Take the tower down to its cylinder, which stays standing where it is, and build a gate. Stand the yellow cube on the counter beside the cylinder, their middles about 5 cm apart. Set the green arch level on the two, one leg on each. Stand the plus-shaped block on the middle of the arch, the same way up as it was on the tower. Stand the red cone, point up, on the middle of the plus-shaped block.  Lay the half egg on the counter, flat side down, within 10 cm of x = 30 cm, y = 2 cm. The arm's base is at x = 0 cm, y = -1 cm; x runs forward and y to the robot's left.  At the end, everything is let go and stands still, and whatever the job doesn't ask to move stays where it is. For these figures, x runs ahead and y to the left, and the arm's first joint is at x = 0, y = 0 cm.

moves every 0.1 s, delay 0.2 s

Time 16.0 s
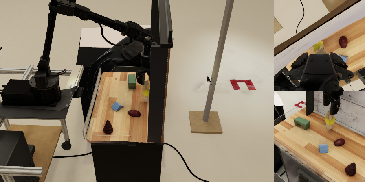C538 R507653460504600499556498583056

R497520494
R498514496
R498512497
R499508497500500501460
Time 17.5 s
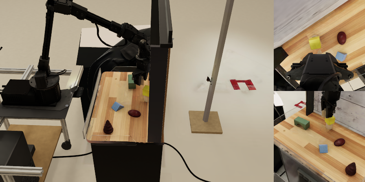C538 R500656461501600499556500583033

R469508510501500498490
R466511510
R477507506
R484514505
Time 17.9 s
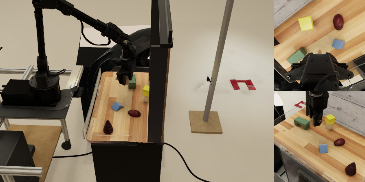C538 R487659464502600499557499582033

R485523504501500500490
R482526503
R485523502500500503490
R489517501499500503490
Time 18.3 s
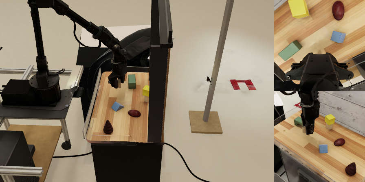C538 R481664466505600500556497583033

R494515501
R497515501500499501490
R497515499500498501490
R497513499
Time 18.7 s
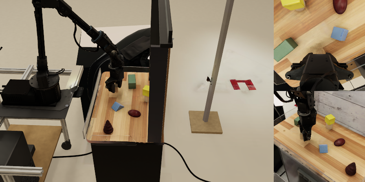C538 R478670467503600500556498583033

R497511499
R497510500500499501490
R499504498500500501490
R501499497500502500490
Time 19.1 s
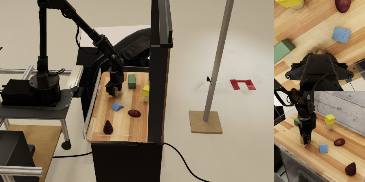C538 R478674467504600500555498584033

R501499497
R501499498
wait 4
R500500499500500500517
R500500499500500500517
R500500499500501500513
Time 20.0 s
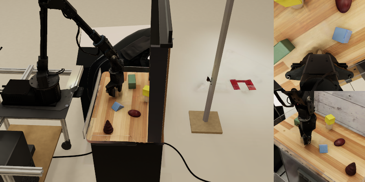C538 R478674467504600500555498584034

hold
hold
hold
hold
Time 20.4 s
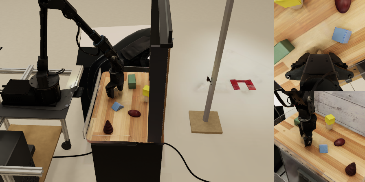C538 R478674467504600500555498583049

R503486500500500499508
R504473500499501499508
R516463495498496496500
R531458491498491493500
R537470489498493495500
R537484488498496498500
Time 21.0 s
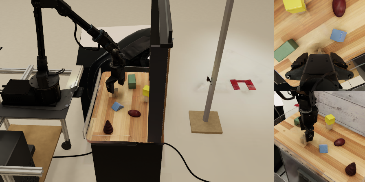C538 R481666466504600499553499585056

R532493489498496500500
R531497489498496501500
R530497490498496500500
R527497492498497499500
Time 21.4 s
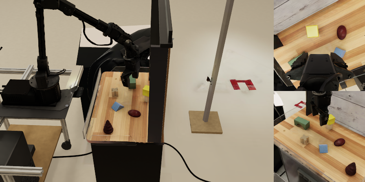C538 R497657462510599497545498589056

R519499493
R516502495499497499500
R514504496498496498500
R513505496498497498500
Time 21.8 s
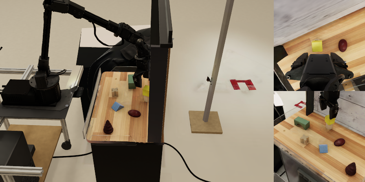C538 R505656460512599496543498590056

R512504498499497498500
R510503498499497498500
R509502499499498498500
R504501501
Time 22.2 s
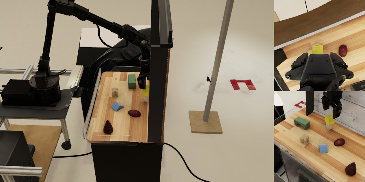C538 R508657459513599495539499592056

R500500504501499500500
R498499505
R499499504
R500500502
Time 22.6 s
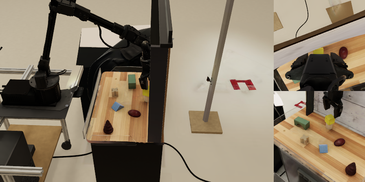C538 R509657459514599495539499592056

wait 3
R498511504500500501500
R497521507
R497523506
R495522503
R497517501
R498515501
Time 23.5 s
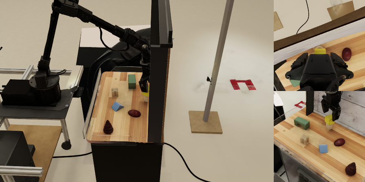C538 R509662460515599495538499592056

R498512501
R497511501
R498507501499500501461
R498505501499500501461
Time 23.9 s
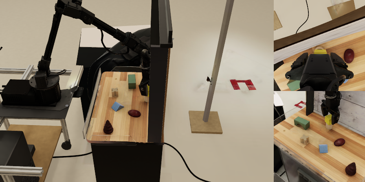C538 R509666460514599495538499592056

R498504502500500501475
R499504502500500501489
R499504501500500501489
R498503502500500501489
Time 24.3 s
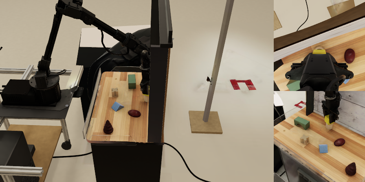C538 R509666460514599495539499592029

R500486503500501499490
R502469504500503498490
R489476512500507498490
R478486519500509496490
R478495518500505498490
R485512513500502500490
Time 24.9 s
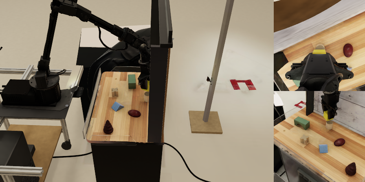C538 R506661462514599494547498588029

R492523507500502500490
R490528505499502502490
R491525504499502503490
R493519504
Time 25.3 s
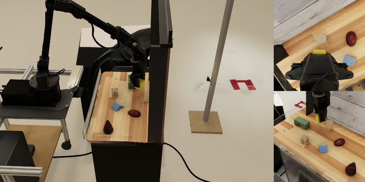C538 R501665467515599494553497585029

R496516502
R498514501
R497514501500501501490
R497513501
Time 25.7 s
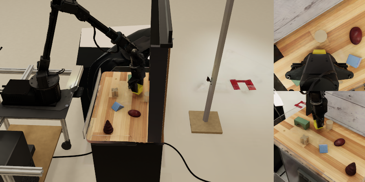C538 R500670467513599494553498585029

R497511501
R500505499
R502498498500500500490
R502498498
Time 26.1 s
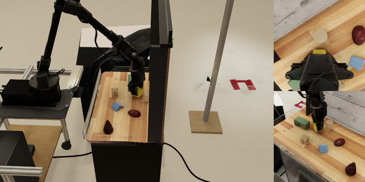C538 R500674467513599494554498584029

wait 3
R500500500500500499517
R500500500500501500517
R500500500500500500512
hold
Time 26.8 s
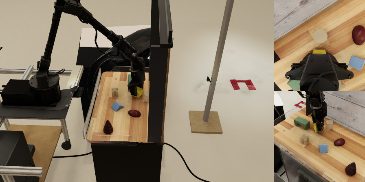C538 R500674467513599494554499584038

hold
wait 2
R501485501500500500512
R502471502501499499512
R501470506501506499507
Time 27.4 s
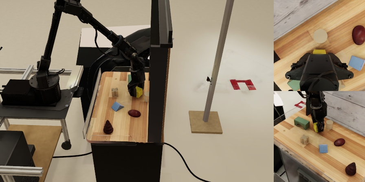C538 R499674467512599493554499584050

R503473509502515499500
R499482512502518501500
R498487514503518501500
R496491518503518501500
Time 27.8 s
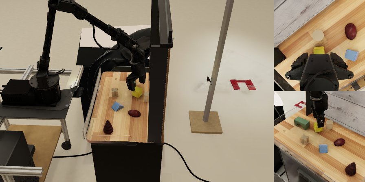C538 R499665468510599492565499576056

R496492519502518500500
R493499521502517502500
R491505522502517504500
R492506522502517504500
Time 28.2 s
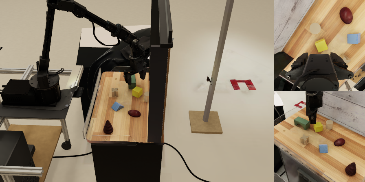C538 R498663473506600493583499555056

R493504521502517502500
R492507518502516502500
R492509514501514502500
R493510510501511501500
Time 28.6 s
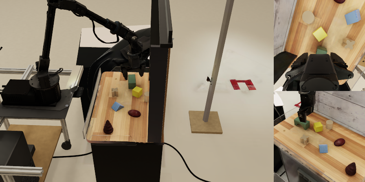C538 R496664480503600496595498531056

R495510508502512501500
R496510507502513501500
R496509504501511502500
R499503501500505501500
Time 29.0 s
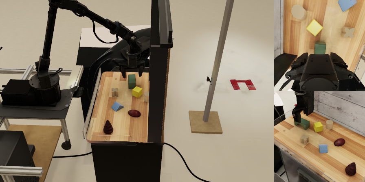C538 R495666483502600498599499513056

R502497498500501499500
R502498498
hold
hold
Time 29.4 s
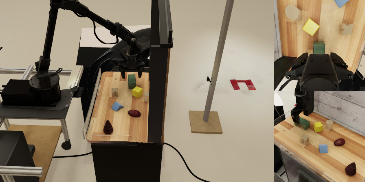C538 R494667483500600498600500506056

hold
R499510500500499500500
R498520499500498501500
R496521499
R495520499
R497514500
R497511500
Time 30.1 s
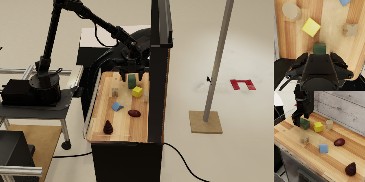C538 R495671484502600498600498508056

R497507499500501501461
R497505500500500501461
R498504500500500501475
R497503500500500501489
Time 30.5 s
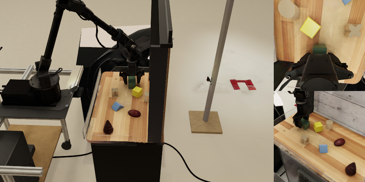C538 R495674483501600498600499508036

R497503500500500501489
R497504500500500501489
R501486502501500500490
R504469503501500499490
R505465498501494499490
R508463495502488497490
R508472489501485498490
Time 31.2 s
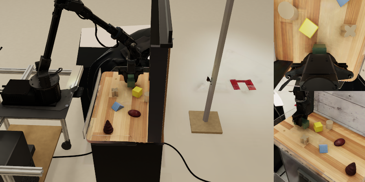C538 R494668484500600498599500512030

R510478486501484498490
R510490481500484501490
R509498478499483502490
R510501477500484502490
